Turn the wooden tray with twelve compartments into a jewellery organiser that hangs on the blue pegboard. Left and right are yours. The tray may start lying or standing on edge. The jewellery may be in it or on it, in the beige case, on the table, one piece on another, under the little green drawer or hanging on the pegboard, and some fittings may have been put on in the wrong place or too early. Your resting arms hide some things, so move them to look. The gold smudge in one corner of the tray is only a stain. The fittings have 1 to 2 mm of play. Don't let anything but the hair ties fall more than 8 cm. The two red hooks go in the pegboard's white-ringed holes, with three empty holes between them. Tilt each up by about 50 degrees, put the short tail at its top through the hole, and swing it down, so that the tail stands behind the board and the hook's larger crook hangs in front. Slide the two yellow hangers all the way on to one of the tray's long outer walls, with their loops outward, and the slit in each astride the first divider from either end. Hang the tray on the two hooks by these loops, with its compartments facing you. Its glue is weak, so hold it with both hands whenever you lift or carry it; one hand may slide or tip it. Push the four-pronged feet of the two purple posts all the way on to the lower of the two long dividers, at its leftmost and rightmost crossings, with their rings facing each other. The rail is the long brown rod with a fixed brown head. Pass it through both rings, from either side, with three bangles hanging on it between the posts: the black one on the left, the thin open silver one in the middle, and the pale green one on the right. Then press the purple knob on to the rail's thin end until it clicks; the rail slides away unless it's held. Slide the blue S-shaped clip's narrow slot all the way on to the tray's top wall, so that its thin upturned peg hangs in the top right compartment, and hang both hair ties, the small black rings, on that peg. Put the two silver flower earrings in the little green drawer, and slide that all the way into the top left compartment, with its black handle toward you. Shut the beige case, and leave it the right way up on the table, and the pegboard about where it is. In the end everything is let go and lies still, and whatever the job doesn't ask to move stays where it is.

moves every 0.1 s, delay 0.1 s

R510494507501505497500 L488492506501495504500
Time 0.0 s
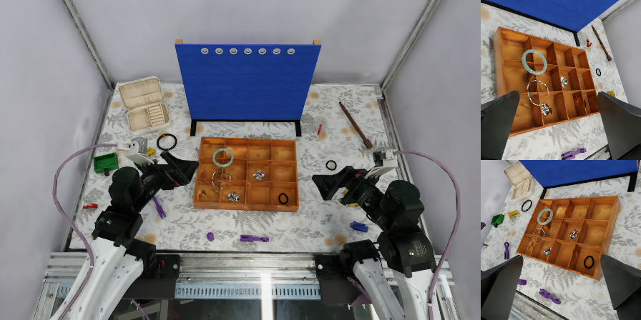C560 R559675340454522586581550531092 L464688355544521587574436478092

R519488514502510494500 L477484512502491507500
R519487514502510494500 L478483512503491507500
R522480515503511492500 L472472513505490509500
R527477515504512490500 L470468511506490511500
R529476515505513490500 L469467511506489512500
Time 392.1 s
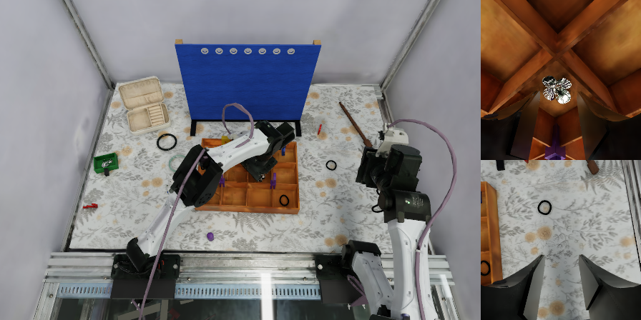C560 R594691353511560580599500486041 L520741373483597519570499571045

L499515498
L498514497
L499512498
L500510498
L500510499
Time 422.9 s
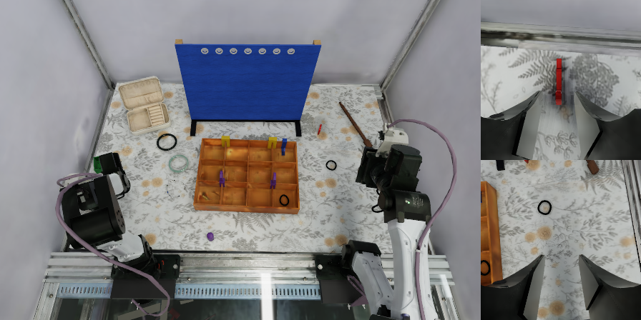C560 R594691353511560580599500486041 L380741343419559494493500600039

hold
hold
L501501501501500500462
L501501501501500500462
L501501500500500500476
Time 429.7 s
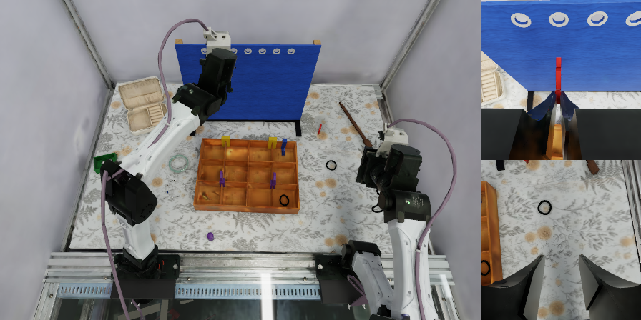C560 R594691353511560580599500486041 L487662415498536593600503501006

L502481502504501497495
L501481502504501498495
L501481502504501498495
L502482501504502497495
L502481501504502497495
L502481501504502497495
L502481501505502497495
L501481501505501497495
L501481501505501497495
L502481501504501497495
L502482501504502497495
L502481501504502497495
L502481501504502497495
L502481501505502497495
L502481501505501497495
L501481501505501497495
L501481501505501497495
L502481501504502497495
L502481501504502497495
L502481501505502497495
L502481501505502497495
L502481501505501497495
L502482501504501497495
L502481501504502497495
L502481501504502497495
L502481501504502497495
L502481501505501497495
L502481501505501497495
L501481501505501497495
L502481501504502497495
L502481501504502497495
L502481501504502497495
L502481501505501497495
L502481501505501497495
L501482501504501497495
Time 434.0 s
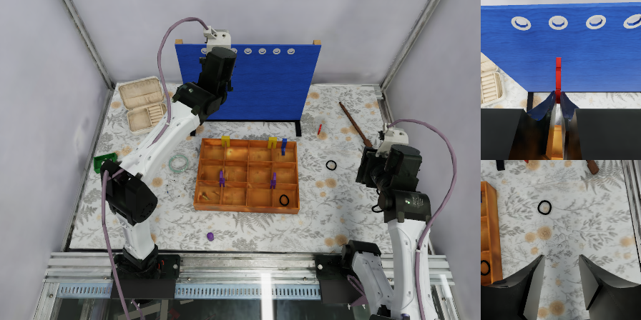C560 R594691353511560580599500486041 L487661415499536593600503501006

L501486501504501498495
L501486501504501498495
L501486501504501497495
L501486501504501497495
L501486501504501497495
L501486501504501497495
L501486501504501497495
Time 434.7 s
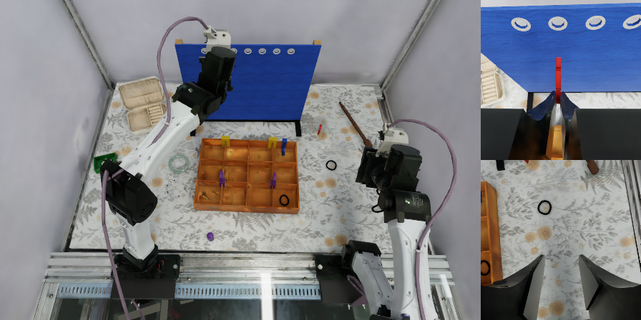C560 R594691353511560580599500486041 L487661415499536593600503500006

L501486500504500497495
L501485503504500497495
L500484506504500497495
L500484508504500496495
L500487510503500497495
L500491511502500497495
L502494508
L502495504
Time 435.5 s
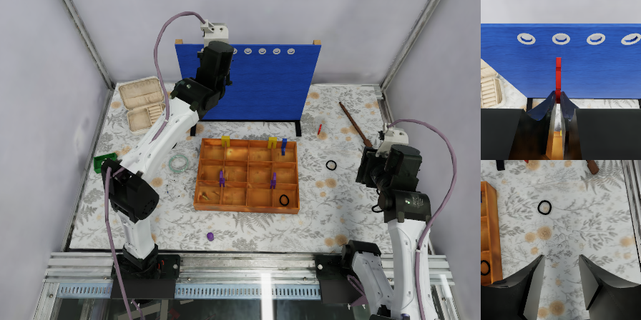C560 R594691353511560580599500486041 L487658418499533594600501501006

L502495501
L502494500
L502494500
L502494500
L502494500
L502495500
L502494500
L502495500
L502494500
L502494500
L502495500
L502495500
L501494500
L502494500
L502494500
L502494500
L501494500
L501494500
L502495500
L501496500
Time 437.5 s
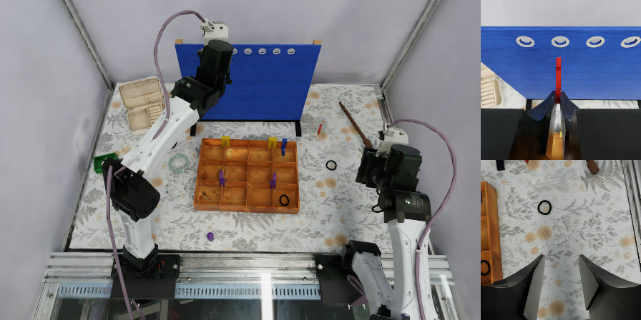C560 R594691353511560580599500486041 L487658418499533594600500501006

L501496500
L501496500
L501496500
L501496500
L501496503
L501496506
L500498509
L500501509
L500504506
L500504502
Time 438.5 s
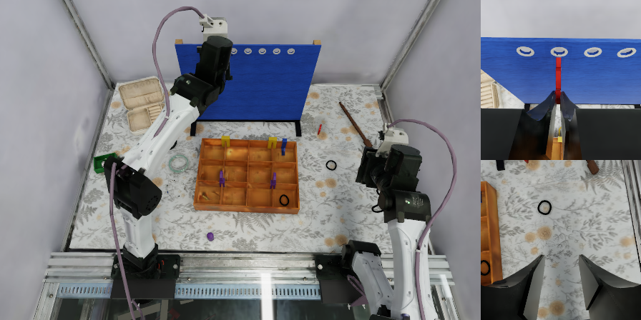C560 R594691353511560580599500486041 L487656421500532595600499501006

L500503500
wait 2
L500502503
L500502506
L500501505
L500502504
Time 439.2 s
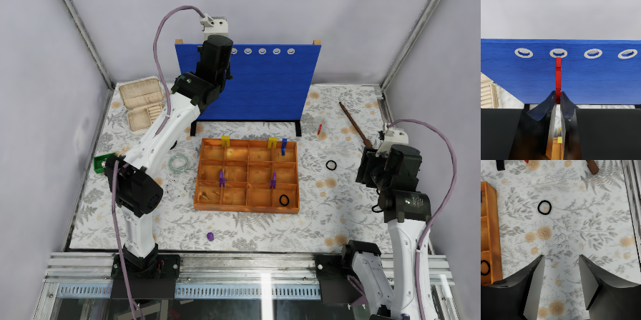C560 R594691353511560580599500486041 L487657422500532595600499501006

L500502501
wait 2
L500501502
L500501504
L500501506
L499501506
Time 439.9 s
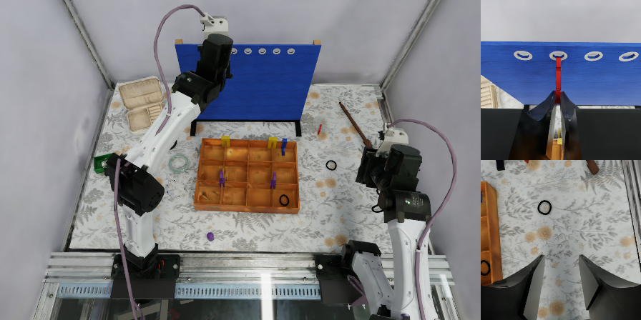C560 R594691353511560580599500486041 L487657423500532595600498501006

L499500507
L500499507
L500499508
L500498509
L500498506
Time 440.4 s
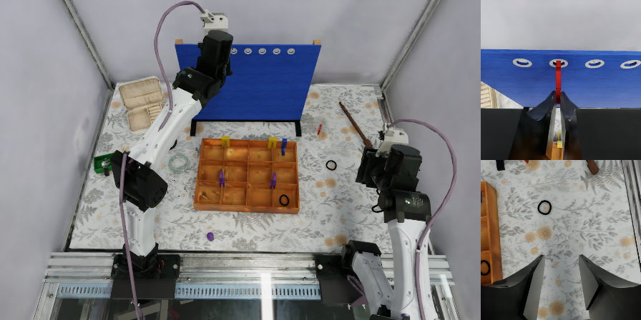C560 R594691353511560580599500486041 L487657426500533595600498501006

L500499503
hold
hold
hold
hold
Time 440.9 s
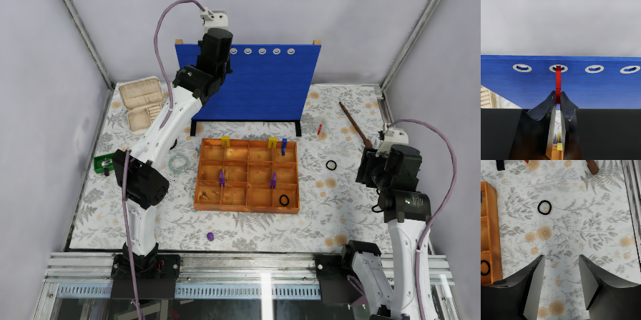C560 R594691353511560580599500486041 L487656427500533595600499501006

hold
hold
L500501501502500500495
L500501501505500500495
L500503501510500500495
L499501500515500500495
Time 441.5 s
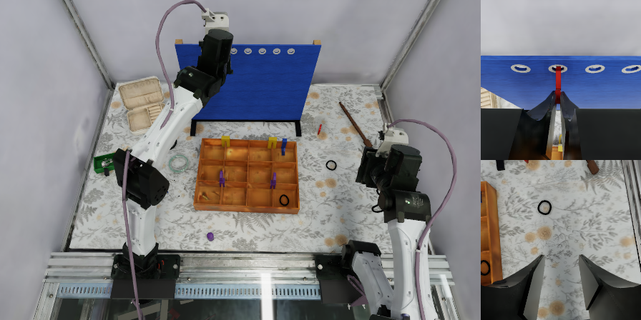C560 R594691353511560580599500486041 L487658428500530595600499501006

L500500497518500500495
L499500498519499501495
L498500499520498501495
L498500500520498501495
L498500499520498500495
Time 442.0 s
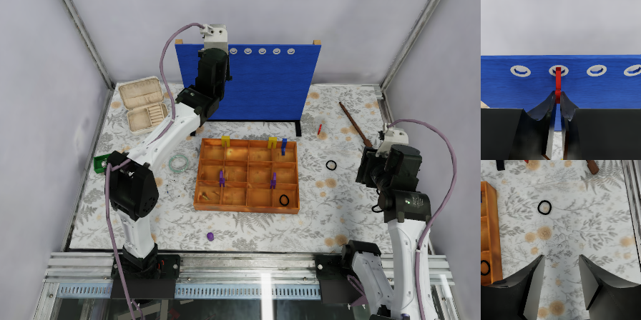C560 R594691353511560580599500486041 L487660429502509600600499498006

L498498497521497500495
L498498498521498499495
L498498498521498499495
L498499498521498499495
L498499499522498499495
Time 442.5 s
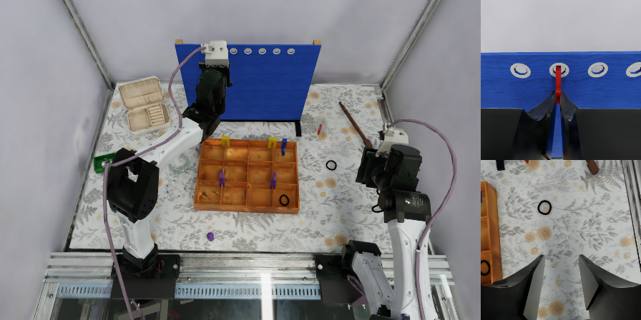C560 R594691353511560580599500486041 L487661429501486599600500499006

L499500499522498499495
L498501499521498499495
L499501498517499499495
L500502497514500499495
L500502497509500499495
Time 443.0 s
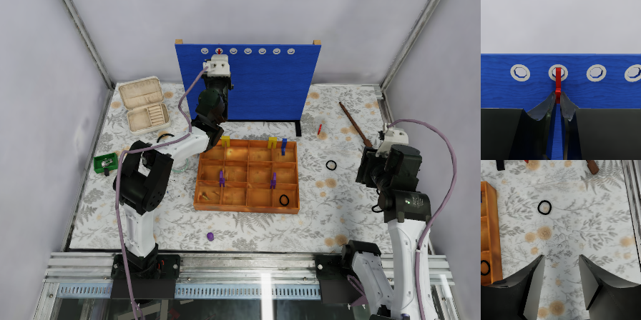C560 R594691353511560580599500486041 L487661430499465594600500501006

L500502497506501500495
L500502496503501500495
L500502496
L500502496
L500502496
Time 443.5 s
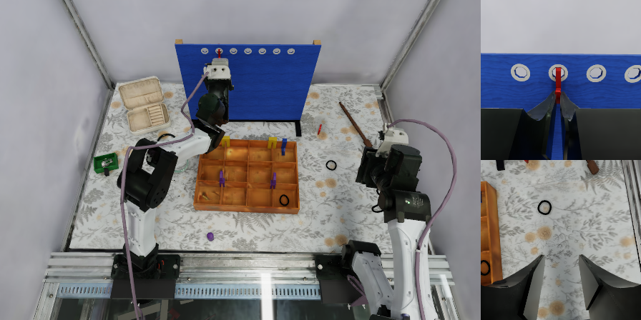C560 R594691353511560580599500486041 L487661430498462592600499501006

L500502496
L500502497
L500502498
hold
hold
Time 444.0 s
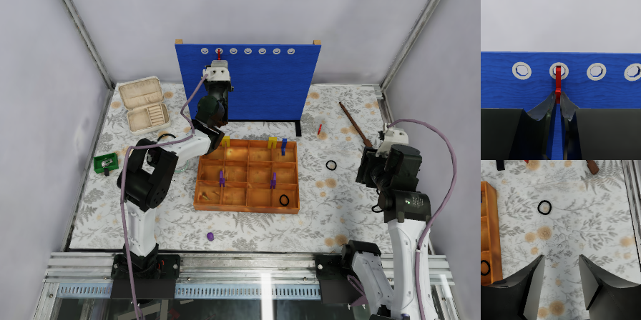C560 R594691353511560580599500486041 L487661429499460592600499501006

hold
hold
hold
hold
hold
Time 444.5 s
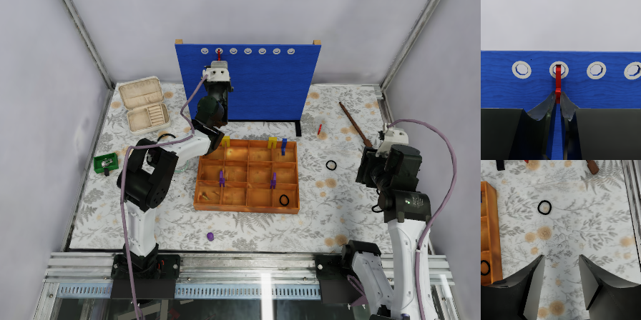C560 R594691353511560580599500486041 L487662429499460592600499500006

hold
hold
R487507502495500504473 L500499500500500500514
R474515505491500509473 L500499500500500500514
R462521505487501511480 L500502493500500500512
R461524503485504512500 L500505487
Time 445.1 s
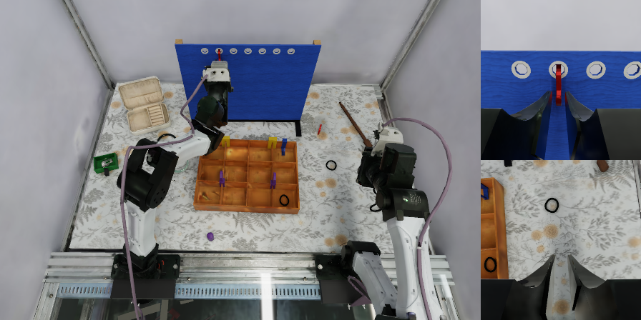C560 R587695354504565576599505491014 L487662429500460592600500500018

R467519500487507510500 L500506483
R469517498488509508500 L493496476500499500500
R468516496489509506500 L488483470501499500500
R468515495489509505500 L485476465501498500500
R469517493489509503500 L476473471498498501500
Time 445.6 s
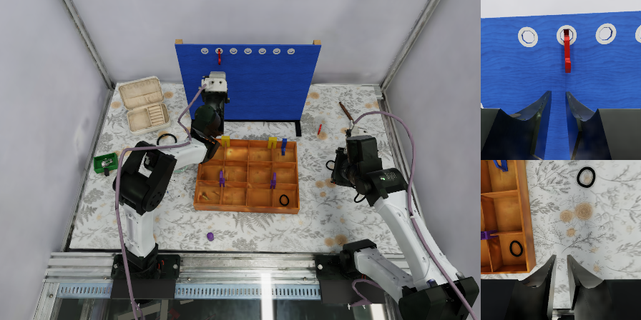C560 R571705354497578562599512490013 L483668423500465594600504501018

R471517491490510501500 L468480480492497504500
R471518491491510499500 L459490488487496507500
R482511493494509499500 L469499495488497506500
R484512492495509497500 L468509494485498506500
R483513491496509496500 L471518492483499506500
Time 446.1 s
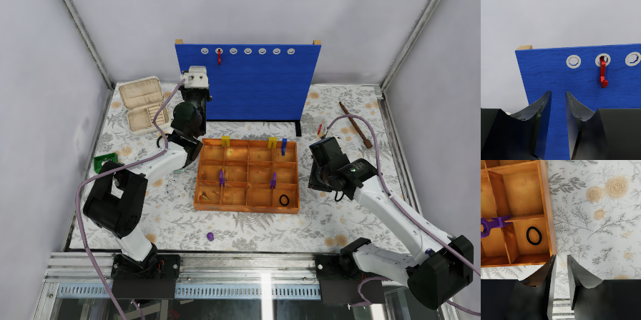C560 R559712351499585552598511484013 L469658417497469595600508506018

R475518488495508495500 L466521489480499506500
R475522486496507494500 L461515483481499504500
R479523486498509493500 L460514480481498502500
R481522487500509493500 L462519477480499502500
R491516492501508494500 L477521484484500501500
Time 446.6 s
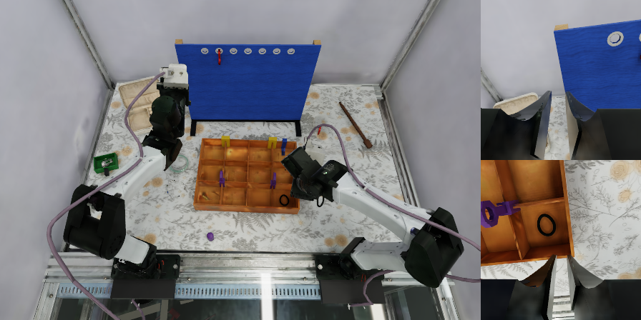C560 R546721345504588547598505482013 L454660411495487599599516507018

R497516497502508494500 L478526482483500500500
R501516501503507495500 L478529479482499500500
R500521500503505494500 L471529473480498499500
R503519498502504494500 L477518478486498498500
R506513498501503495500 L479518474486498497500
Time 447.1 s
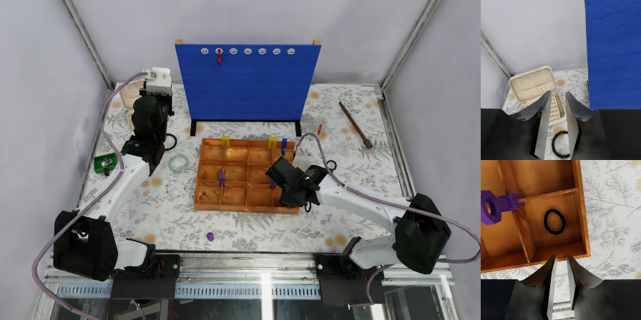C560 R543727344508588546598502478013 L443665403493504600598518506018

R508505500502503496500 L482524472485498497500
R509503500502503496500 L476530467482498497500
R510503499501503496500 L481523474486497497500
R510504499501502495500 L483522471486497496500
R510504499501502495500 L486525469485498495500
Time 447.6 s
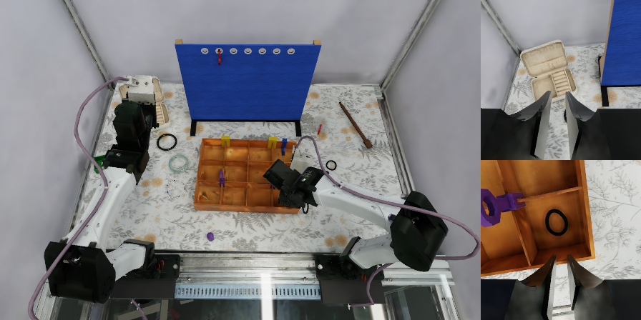C560 R542728344508588547597503478013 L434670393490517598598518507018

R510504499501502495500 L482529462483497494500
R510504498501502495500 L485523470487497495500
R511504498501502495500 L488523468487497495500
R511504498501502495500 L491526466485497494500
R511504498501502495500 L487530460483496493500
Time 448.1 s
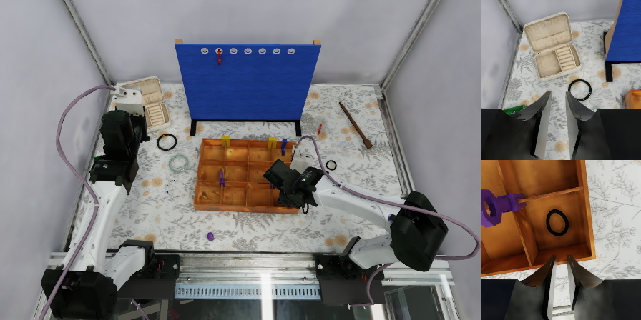C560 R542728344508588547597503478013 L429676382489531595599515507018

R511504498501502495500 L490524468487496494500
R511503498501502495500 L492525466487496493500
R509503498501502495500 L495528464486496493500
R507501499500501496500 L493529460484495492500
R505501498500501497500 L495524466487495493500
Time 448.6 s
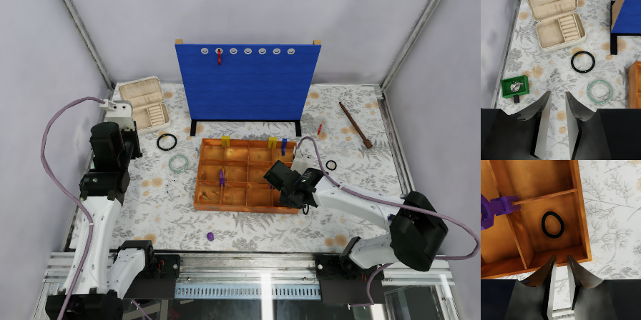C560 R543728344510587548597502476013 L425682369487543589599510510018

R505501498 L497521470488496493500
R505501498 L499521474489497494500
R505501497 L499520475489497494500
R505501497 L500518477491497495500
R505501497 L501515481492497495500
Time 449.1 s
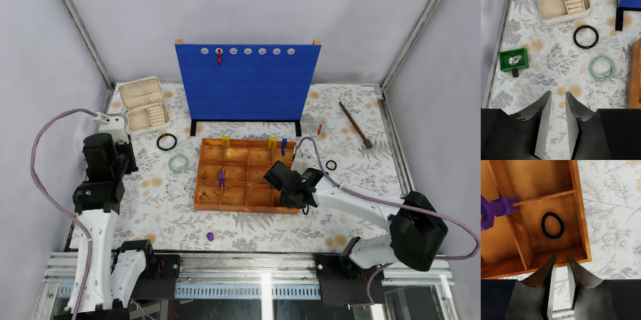C560 R543728344511587548597502476013 L423686360487552585599506512018

R505501497 L500514484493497496500
R505501497 L499513486493497496500
R505501497 L499512487494497496500
R504501497 L500511487494497496500
R503501498 L500510488494497496500
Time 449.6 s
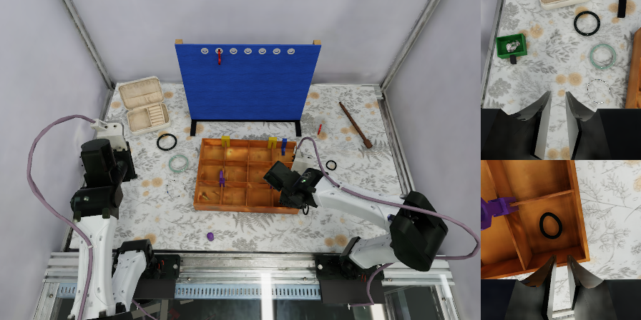C560 R544728344512587548597500476013 L423688355487556582599504513018

R502501499 L500509491495497497500
L500507493496497497500
L500505495497498498500
L500505497497498498500
L500505498497498498500
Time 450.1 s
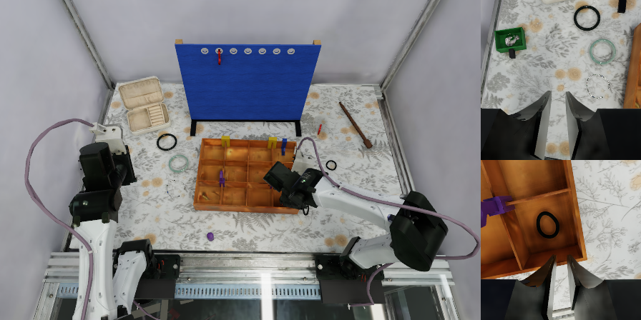C560 R545728344513587548597499476013 L423689353487557581599503514018

L500505498497498498500
L500505498497498498500
L500505498498498498500
L499505498498498499500
L500505498498498499500
L499504498498498499500
L499503498498498499500
L499503498498498499500
L499503499498498499500
L499503498498498499500
L499503499498498499500
L499503499498498499500
L499503498498498499500
L499503499498498499500
L499503499498498499500
L499503499498498499500
L499503498498498499500
L499503499498498499500
L499503499498498499500
L499503499498498499500
R499507504 L499503499498498499500
R499513507 L499503499498498499500
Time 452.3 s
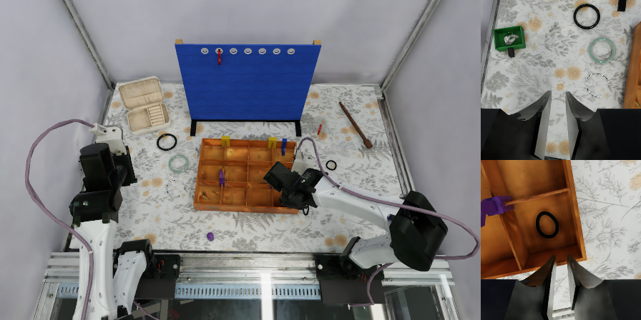C560 R545729344513587548597499476013 L423689353487557581599502514018

R499514507 L499502499
R498513508 L499501499
R496509509501500503500
R496508509501500503500 L498499499
R496508508501500503500 L498498499
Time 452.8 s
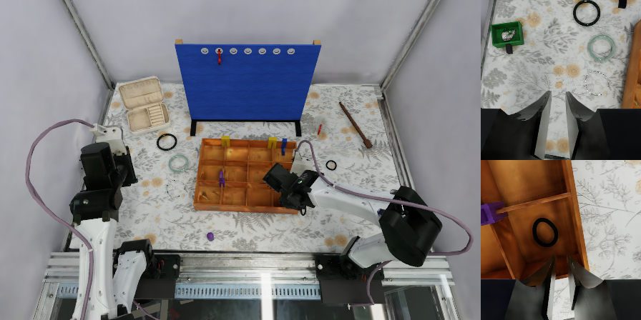C560 R545734346514587547597498475013 L423690353487559580599501515018

R496506506 L498498500
R495506505 L499498500
R496506505 L498498500
R496507505 L498498500
R497506504 L498498500
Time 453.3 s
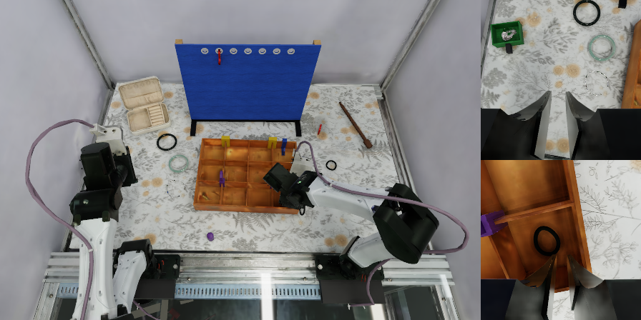C560 R545737347514587548597499475013 L423690353487559580599501515018

R496503503 L499498500
R496500502 L498498500
R496499501 L497498499
R496500501 L497498500
R497499501 L498498500
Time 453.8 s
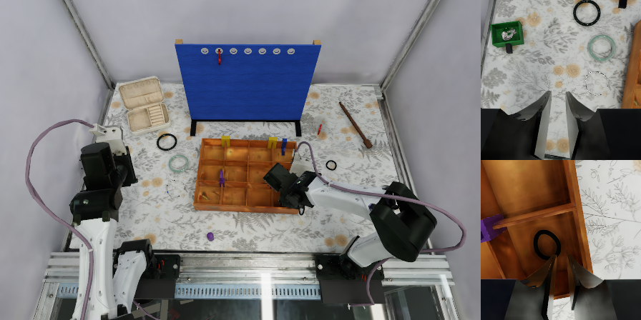C560 R545738348513586549597499475013 L423690353487559580599501515018

R497500501 L499498500
R497500500 L499498500
R497500500 L498498500
R497500500 L498498500
R497500500 L498498500
R497500500 L499498500
R497500500 L498498500
R497500500 L498498500
R497500500 L497498499
R498500500 L497498500
L498498500
L499498500
L499498500
L498498500
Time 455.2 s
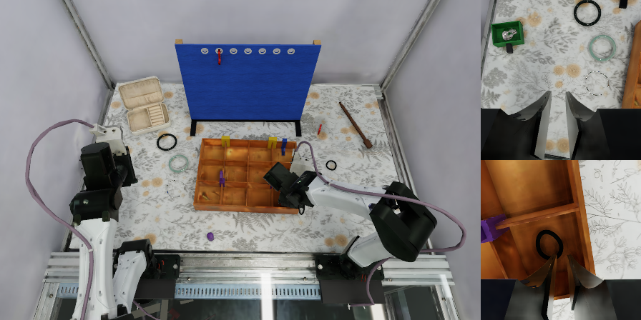C560 R544738348512587548597500475013 L423690353487559580599501516018

L498498500
L499498500
L499498500
L499498500
L499498500
L500498500
R500502502 L499498500
R500504504 L499498500
R501506505 L499498500
R501508505 L500498500
R501509505 L499498500
R501507503 L499498500
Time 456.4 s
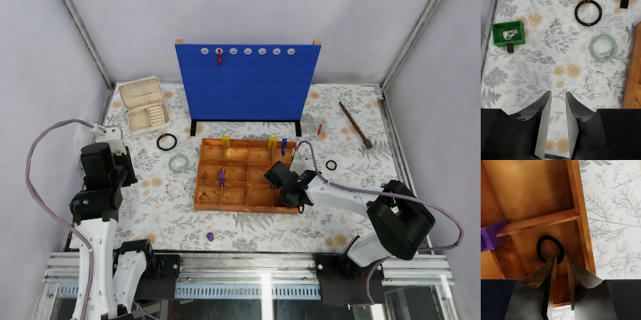C560 R545740350512587548597500475013 L423690353487559580599501516018

R500505502 L499498500
R500502500 L500498500
L500498500
R500502499 L500498500
R501502499 L499498500
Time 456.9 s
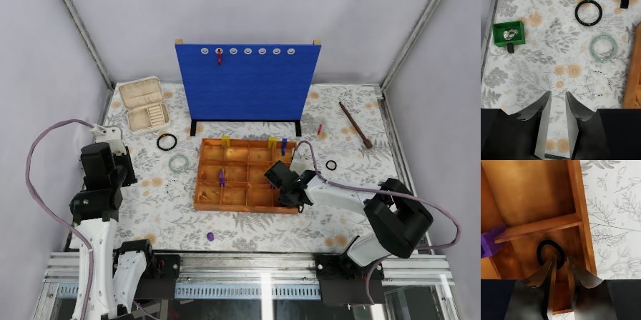C560 R545741350512587548597501475013 L423690353486559580599501516018

R501502499 L499498500
R501502499 L499498500
R501502499 L500498500
R501502499 L500498500
R501502499 L500498500
L500498500
L500498500
L500498500
L500498500
L500498500
L500498500
L500498500
L500498500
L500498500
L500498500
L500498500
L500498500
L499498500
L500498500
L500498500
R500503499 L500498500
R500506499 L500498500
R500507500 L500498500
R499507500 L500498500
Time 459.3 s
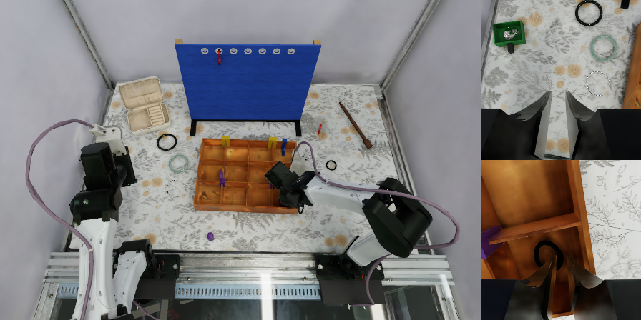C560 R545742350512587547597500475013 L423690353486559580599501516018

R498505501 L499498500
R498504501 L500498500
R498504501 L500498500
R498504501 L501498500
R498504501 L500498500
R498504501 L500498500
R498505501 L500498500
R498504501 L500498500
R498504501 L500498500
R498504501 L499498500
R498504501 L500498500
R498504501 L500498500
R498504501 L501498500
R498504501 L500498500
R498504501 L501498500
R498504501 L500498500
R498504501 L500498500
R498504501 L500498500
R498504501 L500498500
R498504501 L500498500
R498505501 L499498500
R498505501 L500498500
R498504501 L500498500
R498504501 L501498500
R498504501 L500498500
R498504501500501501487 L500498500
R498504501500501501487 L500498500
R498504501500501501493 L500498500
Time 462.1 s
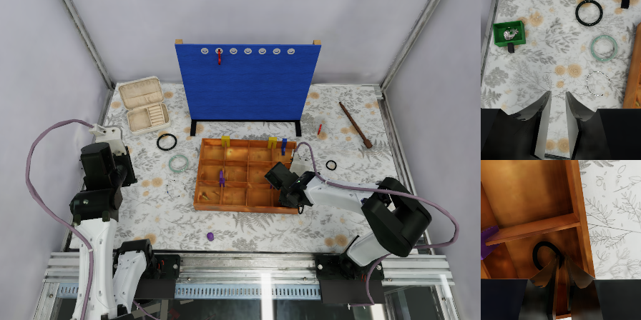C560 R545742350513587548597499476005 L423691353486559580599502516018

R497504500 L501498500
R497504500 L500498500
R497504500 L500498500
R497504501 L500498500
R497504501 L500498500
R497504500 L501498500
R497504500 L500498500
R497504500 L501498500
R497504501 L500498500
R497504501 L500498500
R497504500 L500498500
R497504500 L500498500
R497504501 L501498500
R497504501 L500498500
R497504500 L501498500
R497504500 L500498500
R497504501 L500498500
R497504500 L500498500
R497504500 L500498500
R497504500 L501498500
R497504500 L500498500
R497504500 L501498500
R497504500 L500498500
R497504500 L500498500
R497504500 L500498500
R497504500 L500498500
R497504501 L500498500
R497504500 L500498500
R497496501 L500498500
R497487500 L501498500
R497470503 L500498500
R497452506500502502496 L501498500
R506437514501507502496 L500498500
R518432517502511502496 L500498500
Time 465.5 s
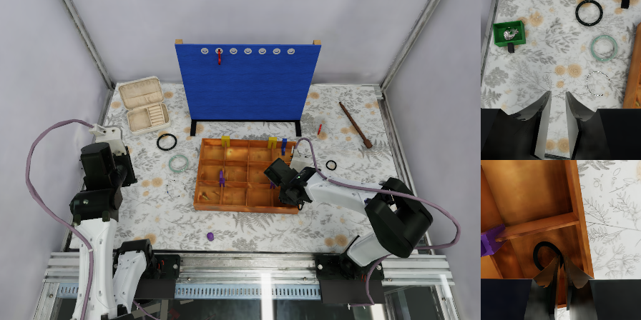C560 R544734352512587548597501474005 L423691353486559580599502516018

R534451516500515500496 L500498500
R543471513498517498496 L500498500
R540485509497515497496 L500498500
R537493510498515498496 L500498500
R535497515500515499496 L500498500
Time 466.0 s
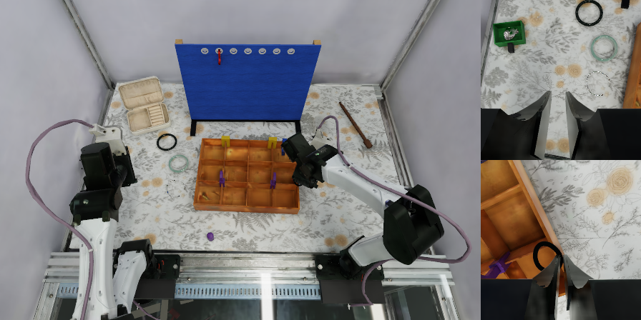C560 R558724359522587543589500454005 L423691353486559580599502516018

R533500516501515499496 L500498500
R534507516501515499496 L500498500
R532513515501514499496 L500498500
R533517515502514499496 L500498500
R529525511501512499496 L500498500
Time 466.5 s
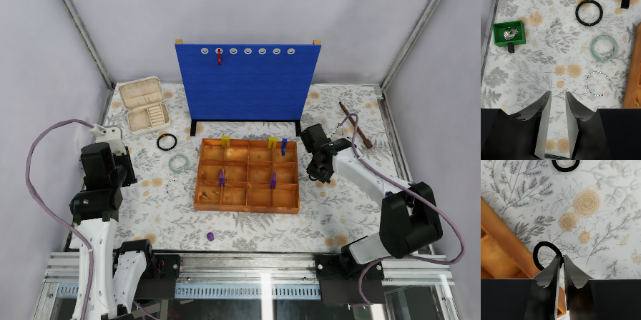C560 R572727364531588536578498437005 L423691353486559580599502516018

R521527509502509499496 L501498500
R514526508503506499496 L500498500
R508516509504504500496 L500498500
R504512509505502500496 L500498500
R501510509505501500496 L501498500
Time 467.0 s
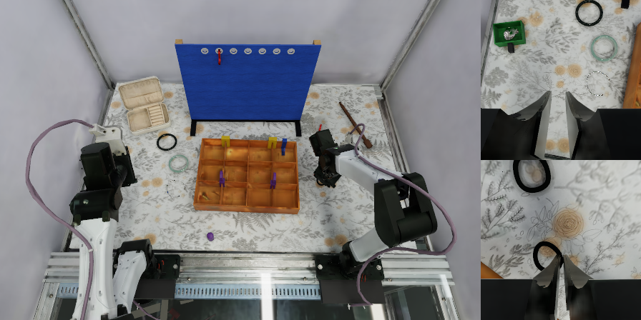C560 R578737365534588532572497431005 L423691353486559580599502516018

R500512507503501500496 L500498500
R501510505 L500498500
R500508505 L500498500
R501507504 L500498500
R501507504 L500498500
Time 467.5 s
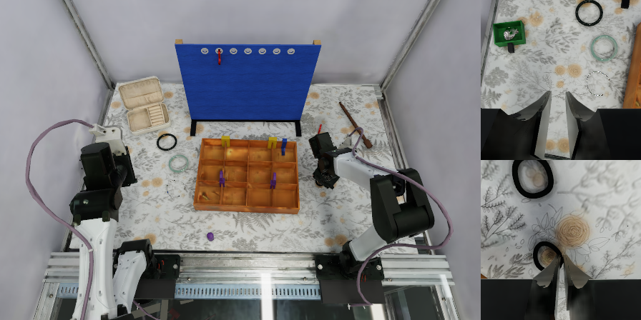C560 R578742366534588533572499431005 L423691353486559580599502516018

R501506503 L500498500
R500506503 L500498500
R500506503 L500498500
R501504503 L500498500
R501504502 L500498500
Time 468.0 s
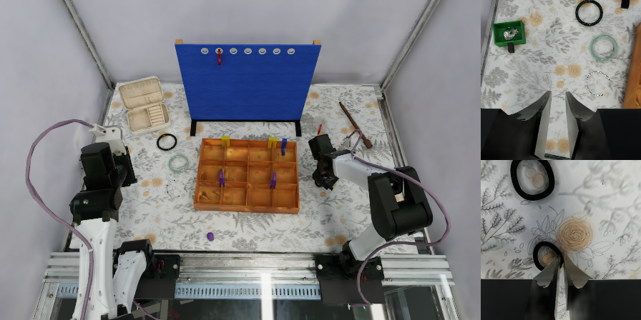C560 R578743366534588534572499430005 L423691353486559580599502516018

R501504501 L500498500
R501504501 L500498500
R501504500 L500498500
R501504500 L500498500
R501504500 L500498500
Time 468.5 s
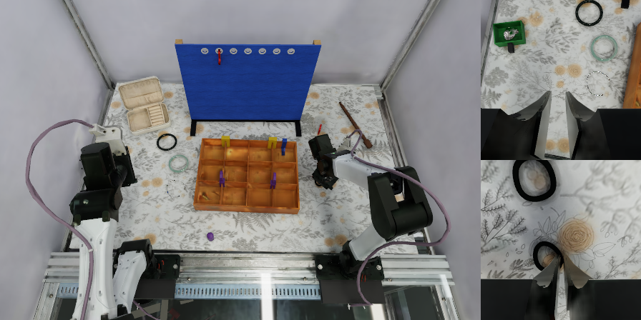C560 R578744367534588535572500430005 L423690353486559580599502516018

R501504500 L501498500
R501504500 L501498500
R501504500 L500498500
R501504500 L500498500
R501504500 L500498500
R501504500 L500498500
R501504500 L499498500
R501504500 L500498500
R501504500 L500498500
R501504500 L500498500
R501504500 L500498500
R501504500 L500498500
R501504500 L500498500
R501504500 L500498500
R501504500 L501498500
R501504500 L501498500
R501504500 L500498500
R501504500 L500498500
R500502500 L499498500
R499500500500500500496 L499498500
R499500500500500500514 L500498500
R499500500500500500508 L501498500
R499500500500500500507 L501498500
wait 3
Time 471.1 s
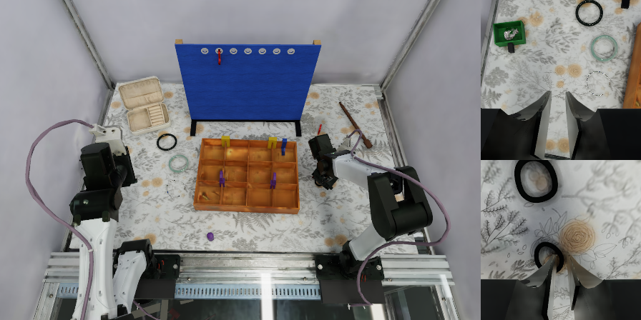C560 R578744367534587535572500430013 L423690353486559580599502516018

L500498500
R499491498
R498483497
R496466502501498500529
R493449509503496499529
R490445527509492499521
R490451538513488497500
R493466536511487496500
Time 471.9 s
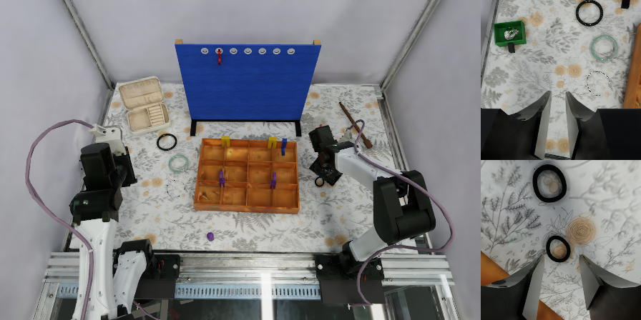C560 R576732372532586539575502433042 L423690353486559580599502516018

R495475540512485493500
R495476550515484493500
R495478551515486493500
R497478556517486492500
R498476560519486491500
